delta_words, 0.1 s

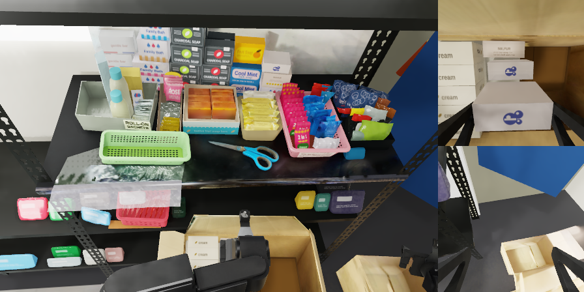R 730 975 361, 27 55 79, 96 -13 -24, 99. L 118 859 297, 0 97 25, 100 -1 2, 83. Base. Camera 726, 5 78 62, 100 -6 0

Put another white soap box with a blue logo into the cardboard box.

R right 0 tipaway 0 L down 6 tipaway 0 close 41 B500500500
